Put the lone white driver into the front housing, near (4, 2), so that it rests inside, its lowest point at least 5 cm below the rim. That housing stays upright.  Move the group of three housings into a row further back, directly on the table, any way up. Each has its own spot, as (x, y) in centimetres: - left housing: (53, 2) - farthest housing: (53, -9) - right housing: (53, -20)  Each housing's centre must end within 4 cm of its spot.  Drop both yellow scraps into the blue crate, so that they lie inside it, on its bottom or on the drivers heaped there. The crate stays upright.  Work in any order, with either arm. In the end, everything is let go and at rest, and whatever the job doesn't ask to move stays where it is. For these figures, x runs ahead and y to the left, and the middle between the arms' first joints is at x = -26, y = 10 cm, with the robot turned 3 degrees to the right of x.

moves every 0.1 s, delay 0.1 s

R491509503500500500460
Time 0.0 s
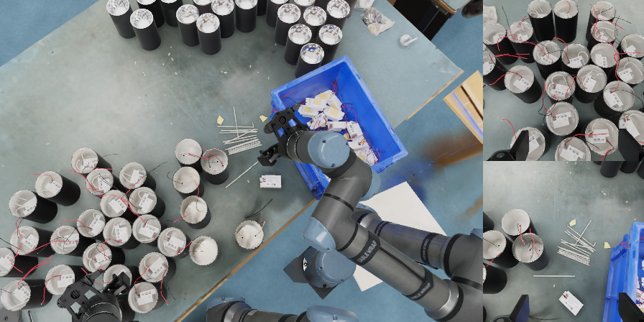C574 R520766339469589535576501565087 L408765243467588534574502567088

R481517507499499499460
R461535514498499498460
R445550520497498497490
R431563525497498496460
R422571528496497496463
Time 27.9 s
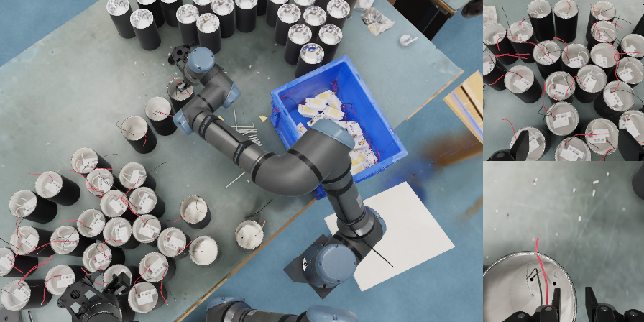C574 R451836423476594525572500569028 L408765243467588534574502567088

hold
hold
hold
hold
hold
hold
R500498501
R500498501
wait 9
R503488496
R507475493
R515454484498502499500
R523437477497504499500
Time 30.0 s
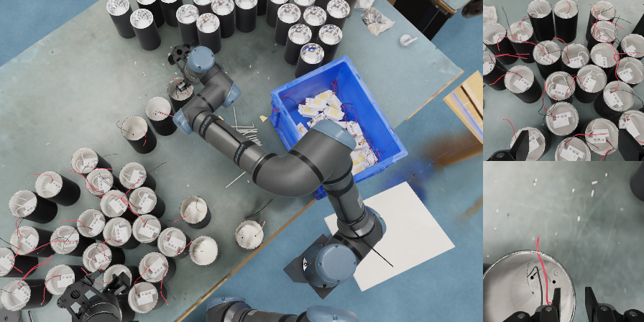C574 R451834422477594525572500569027 L408765243467588534574502567088

R530442471496507498512
R534451467495510497512
R538488464493513495512
R540522462492515494512
R543555458491517494506
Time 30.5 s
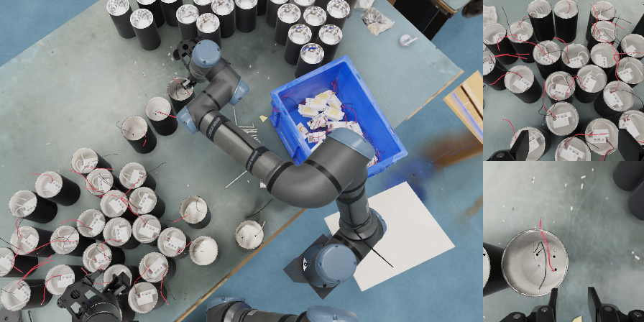C574 R460819414480595523578501563036 L408765243467588534574502567088

R545578456491518493500
R544585457491518494500
R542586459491517494500
R535572466493515495500
R528558472494512496500
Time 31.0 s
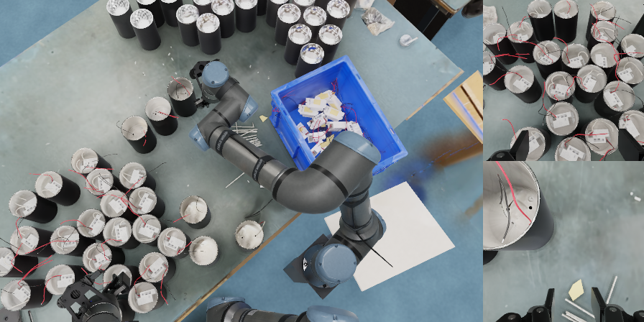C574 R472840402490598516588501548040 L408765243467588534574502567088

R519540481496508497500
R512527488497505498500
R507516493498502498500
R504510496
R502507497
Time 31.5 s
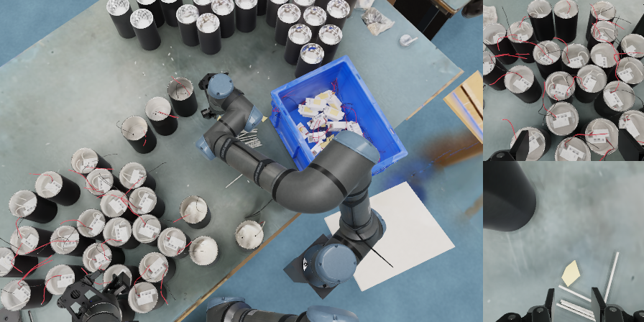C574 R478850397494599513591501541040 L408765243467588534574502567088

R501505498
R501504498
R500503499
hold
hold
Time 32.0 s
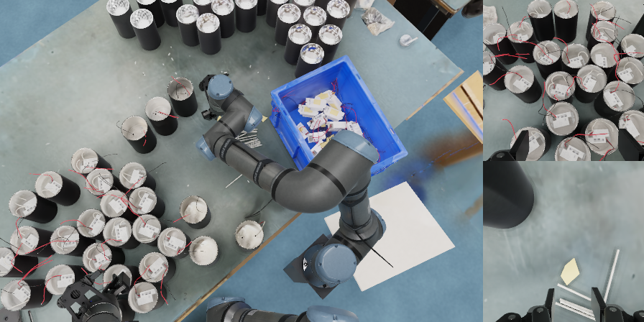C574 R478852397495599512591500541040 L408765243467588534574502567088

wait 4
R499509502
R499520503
R498534505
R498546506
R499545506
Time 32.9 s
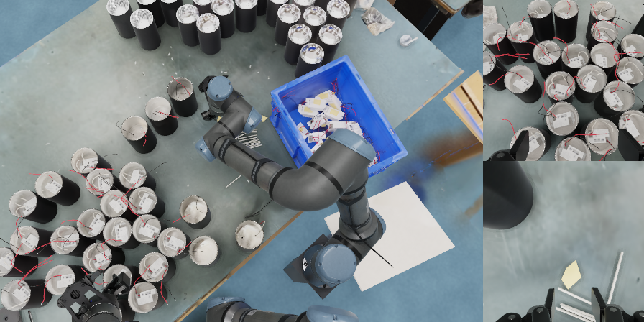C574 R478856397495599512591500541040 L408765243467588534574502567088

R499541505
R500533504
R500526503
R501518502
R501512501
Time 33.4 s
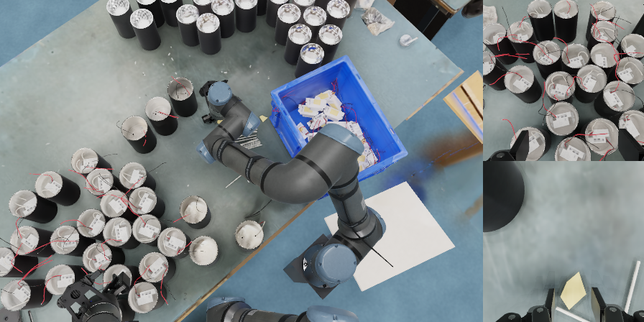C574 R477867399495599512591500541040 L408765243467588534574502567088

R501507501500500500460
R501504500500500500460
R501502500500500500460
hold
R501501500500500500468
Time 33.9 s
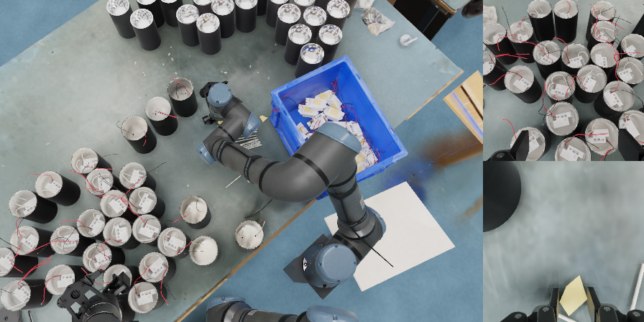C574 R477869399495599513591500541026 L408765243467588534574502567088

R501501500500500500478
R501491499500500500480
R502481497500500500481
R503467495500500500481
R502454495
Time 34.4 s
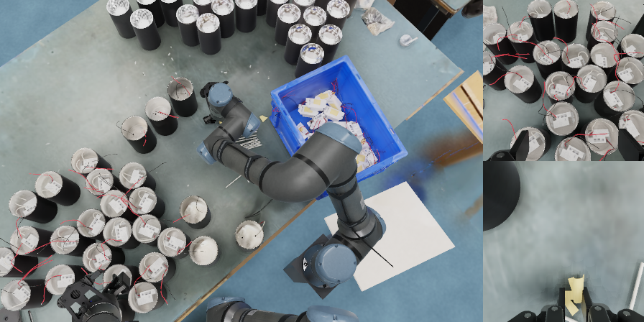C574 R478868399495599512591500541019 L408765243467588534574502567088

R501454495
R500457496
R499468497
R499478498
R498485499
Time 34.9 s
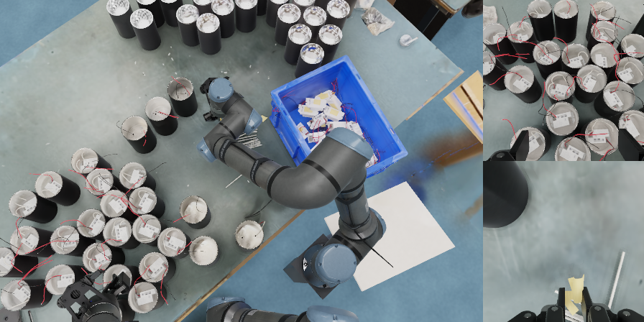C574 R479858397495599512591500541019 L408765243467588534574502567088

R498490500
R498493500
R498495501
R498497501
R499498501
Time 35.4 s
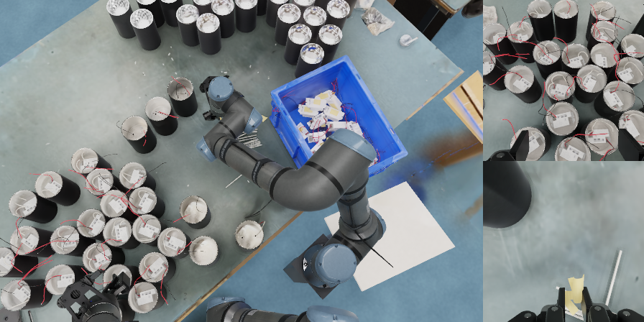C574 R479855397495599512591500541019 L408765243467588534574502567088

hold
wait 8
R506492499499499499490
R513482499
R526459499498496498490
R536438499498494497490
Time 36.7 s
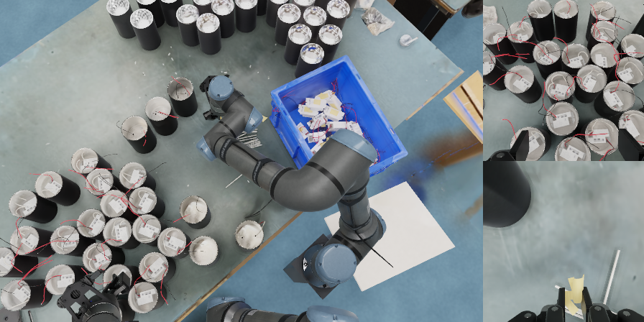C574 R480853397495599512591500541019 L408765243467588534574502567088

R545421499497491497490
R552410499496490496490
R556404498496489496490
R558400498496489496490
R562401497496489495490
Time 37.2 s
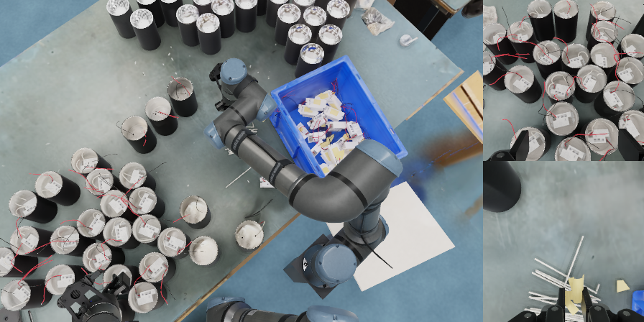C574 R493831397498600508587498549019 L408765243467588534574502567088

R565402497496489495490
R575415497495487495490
R584426497495486494490
R594454497494486494490
R602478497494485494490
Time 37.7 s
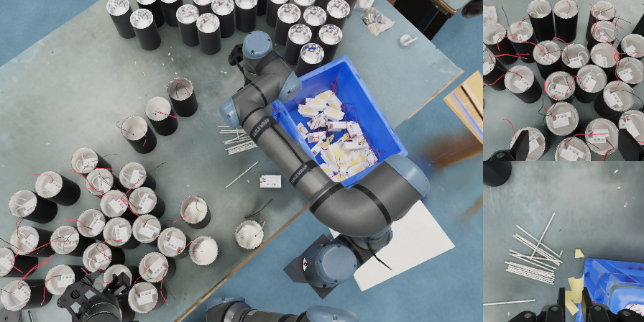C574 R513805396503600504580496560019 L408765243467588534574502567088

R603507496495486494490
R602529496495487494490
R592541496496489495490
R583546496496490496490
R566540497497492497490
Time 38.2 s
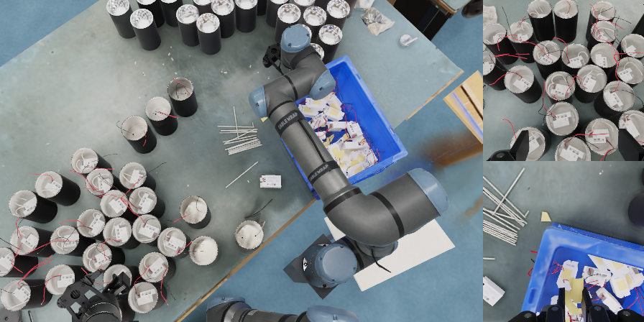C574 R543807396509600499571495571018 L408765243467588534574502567088

R551533497498494497490
R534521498499496498522
R520513498499498499522
R511507499499499499522
R505503499500499500522
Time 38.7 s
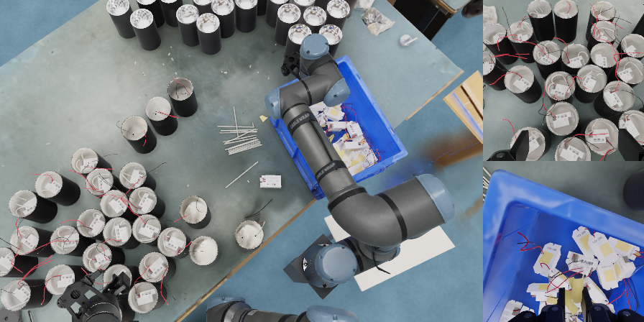C574 R557816395511599497566495575019 L408765243467588534574502567088

R503501500500500500521
R502501500500500500507
hold
hold
hold
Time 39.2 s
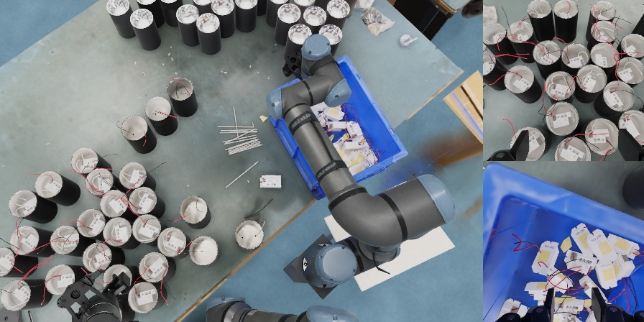C574 R558816395511599497566495575040 L408765243467588534574502567088

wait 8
R490494504
R481488508
R462475517
R446465524
R431456530
R421450534
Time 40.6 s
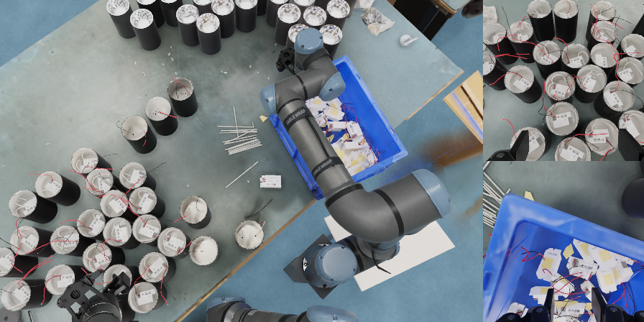C574 R551811398512599497566494575040 L408765243467588534574502567088

R415456534
R412464533
R422485525498493497500
R432504518497486494500
R447535507494475490500
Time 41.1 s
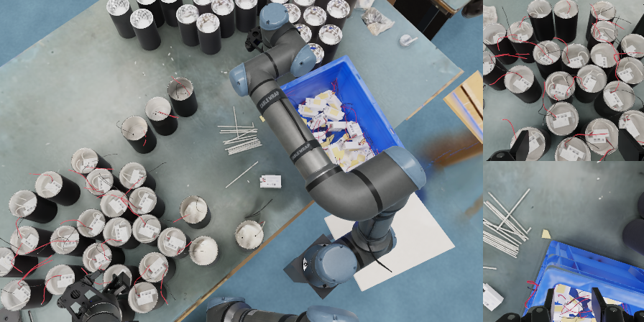C574 R527800408512599497565494576040 L408765243467588534574502567088

R460560498493466486500
R473581489492462485500
R484595483492461484500
R491603479492462484500
R495606477492463484500
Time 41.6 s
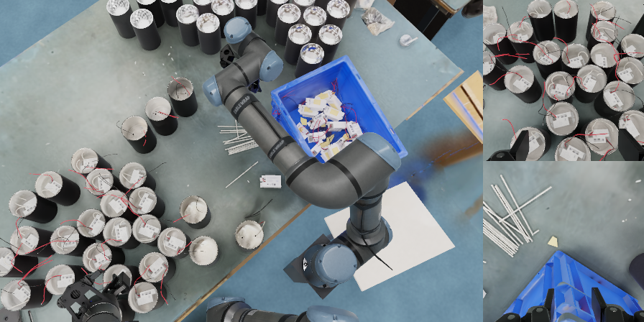C574 R516817408526596497536493593040 L408765243467588534574502567088

R498600478492466485500
R499592479493469487500
R500574483494475489500
R500558486495480492500
R500539490497487495500
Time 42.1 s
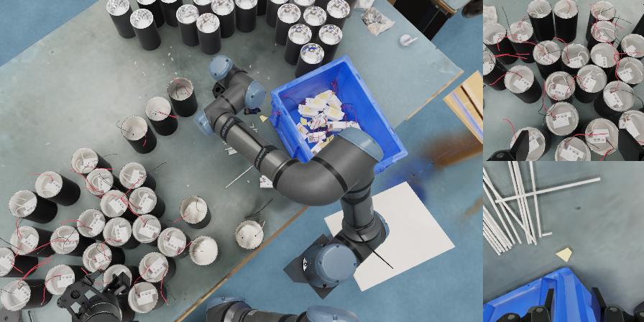C574 R514845402541591501503498600040 L408765243467588534574502567088

R500524494498492497500
R500513497499496498500
R500507498
R500504499
R500502499
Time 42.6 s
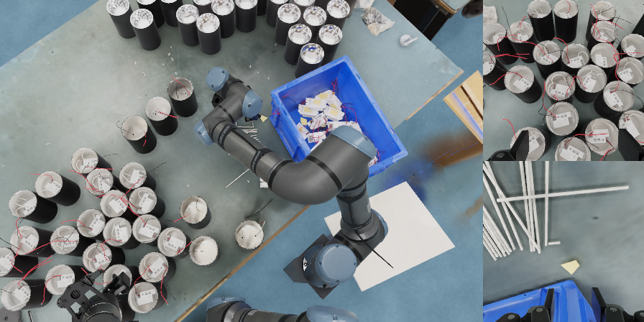C574 R514853400544590503494500600040 L408765243467588534574502567088

hold
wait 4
R501505501500505500500
R502509502500510500500
R504518503500521500500
R506525505500529500500
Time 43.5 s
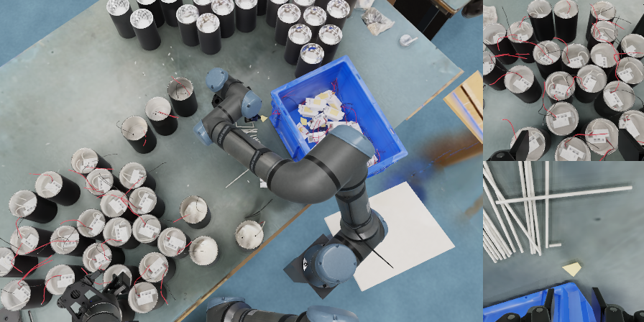C574 R515854399544590501497500600040 L408765243467588534574502567088

R508531505500530500500
R510534504500528500500
R511532502500520500500
R511528500500513500500
R510523499500507501500
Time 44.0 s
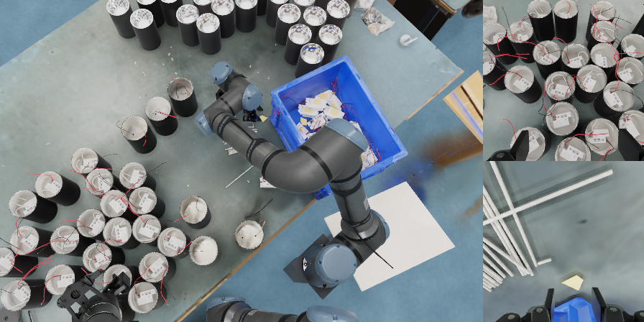C574 R517863400543590489523500597040 L408765243467588534574502567088

R508519499500504501500
R507514499
R504509499
R503505500500501500460
R502503500500500500460
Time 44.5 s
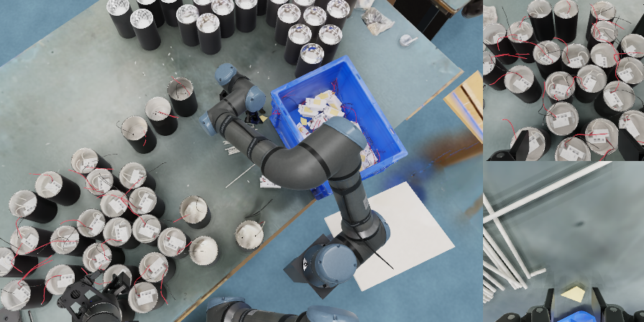C574 R519868400542590487528501596040 L408765243467588534574502567088

R501501500500500500460
hold
R501500500500500500467
R501500500500500500481
R496491501500500500486
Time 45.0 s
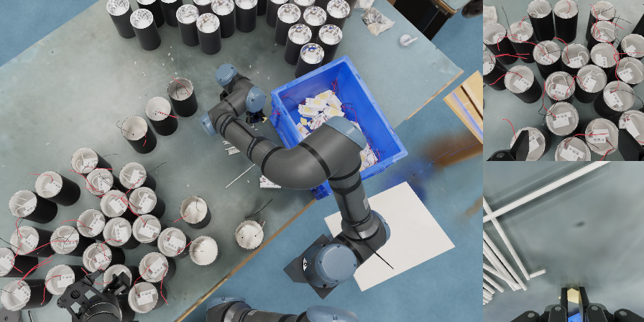C574 R519869400542590487528501596014 L408765243467588534574502567088

R492483502500500500486
R486470504500500500486
R480458506501500500487
R479457506501500500487
R481461506501500500487
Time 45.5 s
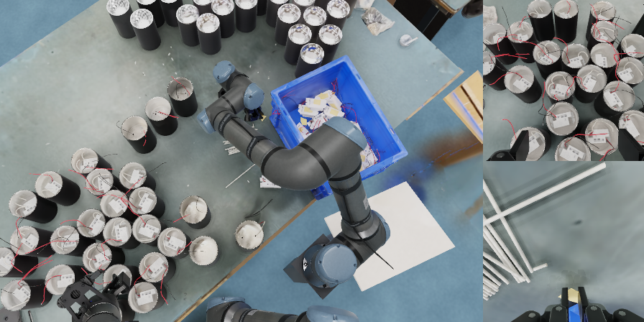C574 R517864401543590487528501596013 L408765243467588534574502567088

R486471504
R490481503
R493488501
R495492501
R496494501
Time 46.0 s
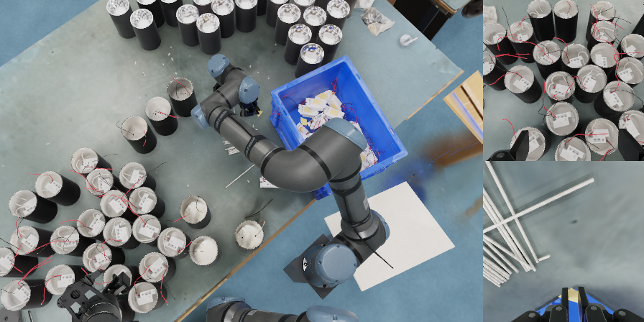C574 R514857402543589487528500596013 L408765243467588534574502567088

R497495501
R498496500
R498498500
hold
hold
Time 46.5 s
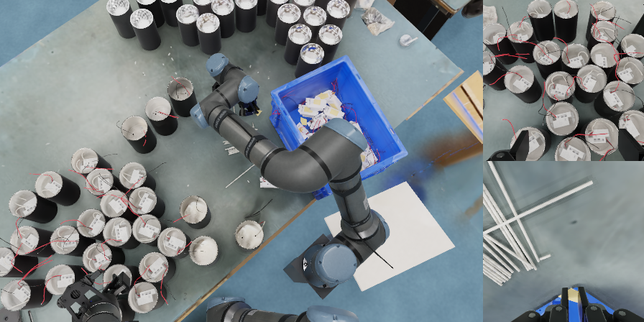C574 R513855402543590488528500596013 L408765243467588534574502567088

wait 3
R501489497
R500478494
R499453488
R498431482
R497412478
R497400474
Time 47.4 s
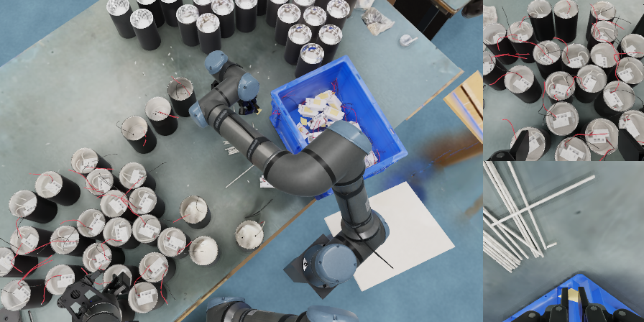C574 R513846400542590488528500596013 L408765243467588534574502567088

R496394472
R496390471
R504396472
R512403472
R535423474
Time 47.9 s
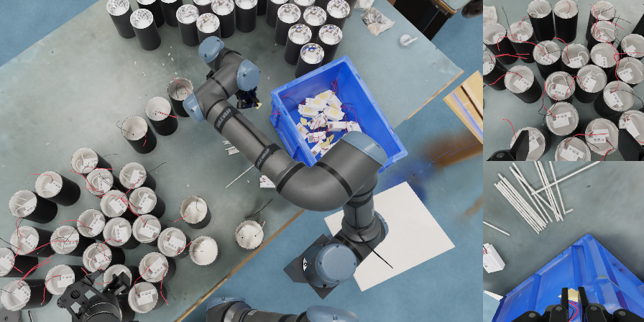C574 R512815392542590488528500596013 L408765243467588534574502567088

R555441475
R576468482
R593490489
R597516503
R596535515
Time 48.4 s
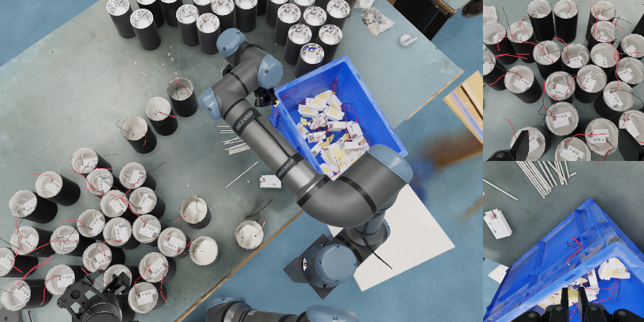C574 R528799386542590488528500596013 L408765243467588534574502567088

R586546523
R576550527
R559544524
R546537521
R530527514499500500527
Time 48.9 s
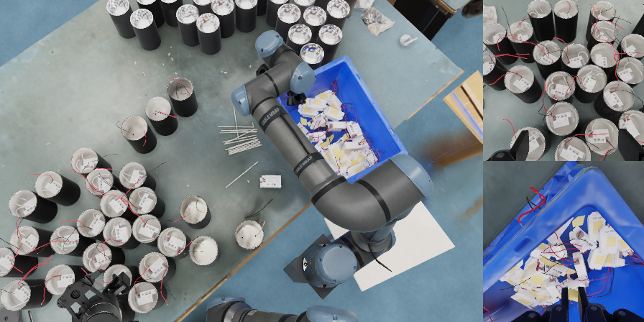C574 R552811392542590488528500596013 L408765243467588534574502567088

R519518509499500500527
R511511504499500500527
R506506502499500500527
R504504501500500499524
R502503500500500499510
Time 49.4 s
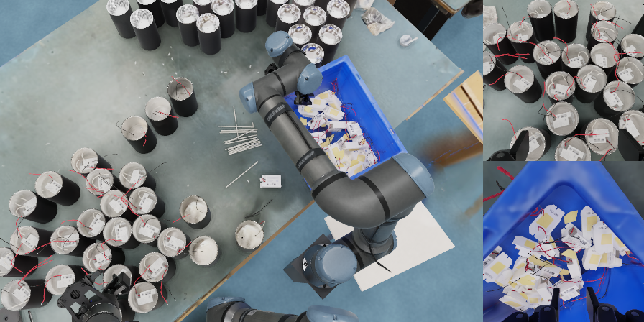C574 R558816395542590488528500596035 L408765243467588534574502567088

R501502500
hold
hold
hold
hold
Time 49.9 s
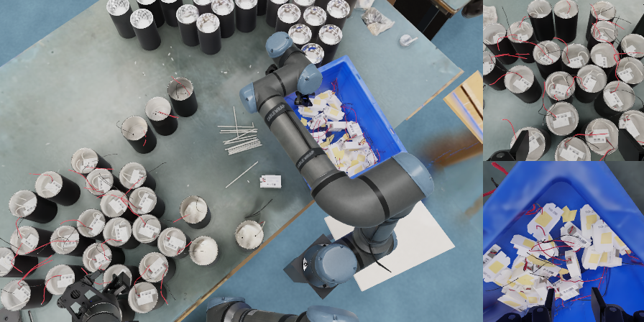C574 R559817395543590488528500596040 L408765243467588534574502567088

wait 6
R499487499500499499526
R498475498499498498526
R488462487499496495526
R479453476499495493526
R462461457499494491518
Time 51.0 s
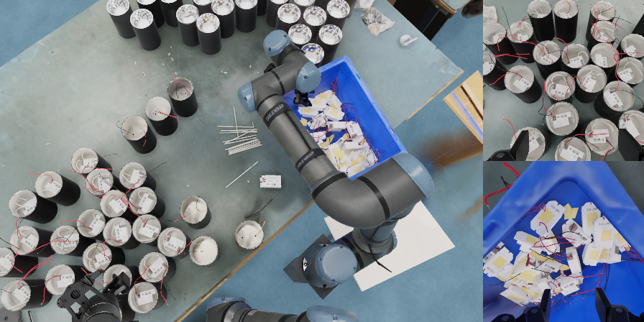C574 R557812394544589488526500596054 L408765243467588534574502567088

R448471442499493490500
R438485430499492489500
R432496422499492488500
R431512419499492488500
R431525419499492487500
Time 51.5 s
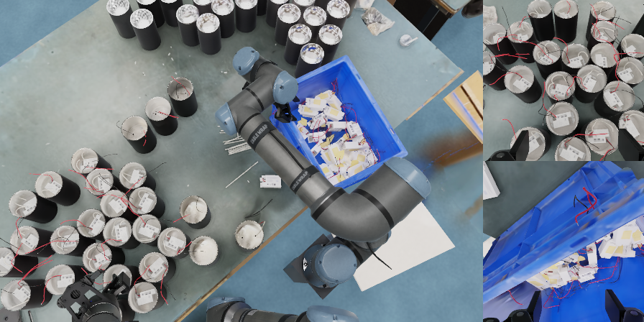C574 R541804377554584490519499598065 L408765243467588534574502567088

R436543424499492487500
R440557429499491487500
R447571437498491487500
R452583443498491488500
R456590448498492488500
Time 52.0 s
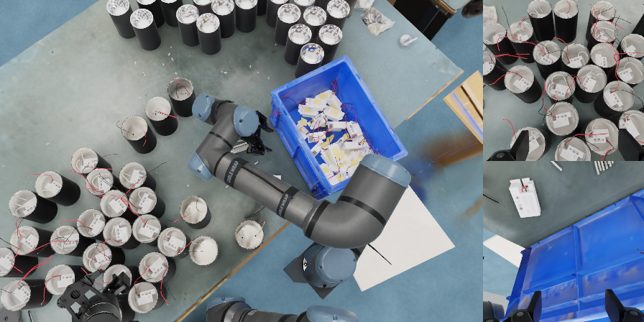C574 R522817355565576494510499599065 L408765243467588534574502567088

R459594451499492488500
R464589456499493489500
R468583460499494490500
R475567468499495492500
R481553475499496494500
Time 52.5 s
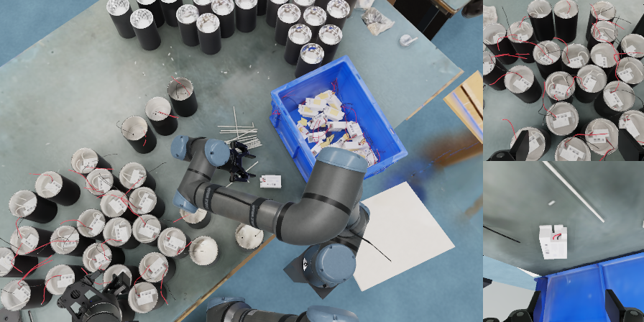C574 R509843341574568499502499600065 L408765243467588534574502567088

R488536483499497496500
R493522490500498497500
R497513494
R499507497
R500504499
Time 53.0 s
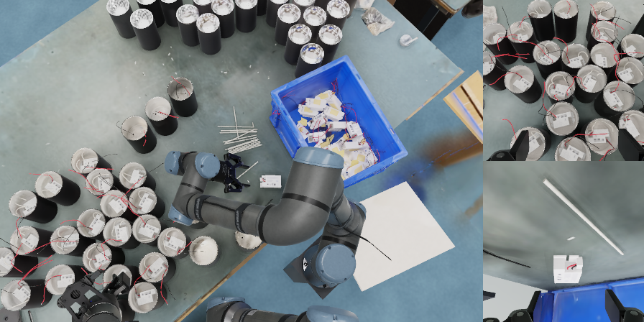C574 R505853336576565501499500600065 L408765243467588534574502567088

R501502499
hold
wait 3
R509507500
R517514500
R528523500
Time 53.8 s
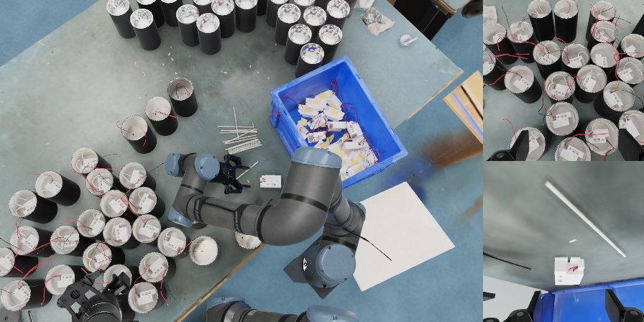C574 R506855336577564501499500600065 L408765243467588534574502567088

R537529500
R537529500
R535527499
R530523500
R526520500
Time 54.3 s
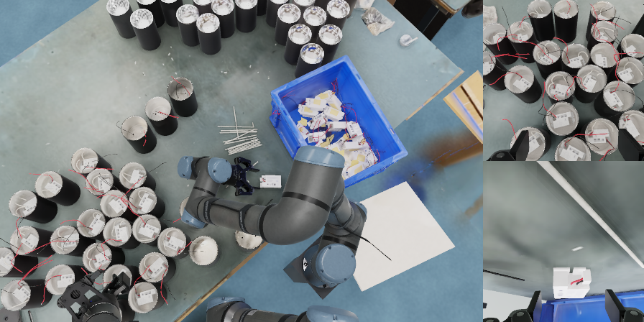C574 R516863336577564501499500600065 L408765243467588534574502567088

R518513500500501501460
R512508500500501501460
R506504500500501501460
R503501501
R501500501500500500460
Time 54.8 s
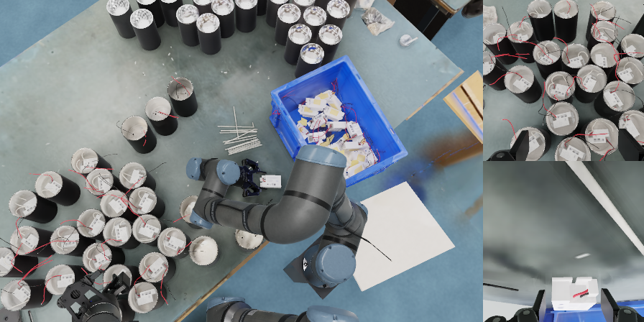C574 R521867335577564501500500600051 L408765243467588534574502567088

R500499501500500500460
R500500500500500500460
R500500500500500500460
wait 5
R500499500
hold
hold
R500489500
R500480500
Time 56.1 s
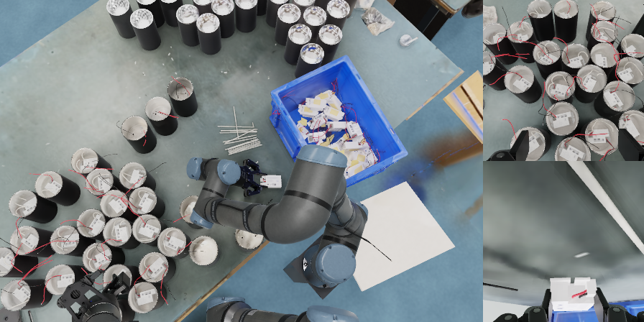C574 R521867335577564500500500600044 L408765243467588534574502567088

R499465500499499507490
R498453501498497513490
R498454500498497515490
R500459500498497515490
R500471500498498511490
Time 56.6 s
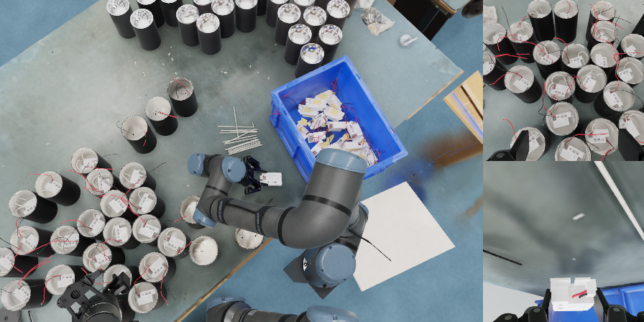C574 R521857336571570501498501600044 L408765243467588534574502567088

R500482500499499507490
R500491500499499504490
R500496500
hold
hold
